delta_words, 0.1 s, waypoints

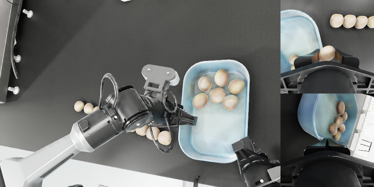R -106 623 49, -31 57 76, -24 -82 52, 0. L -272 599 127, -8 99 14, -94 -12 31, 36. Camera 693, -50 83 26, 86 52 0

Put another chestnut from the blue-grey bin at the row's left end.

R right 2 down 6 near 3 tipnear 2 L left 53 down 4 away 15 tipnear 1 cw 4 close 19
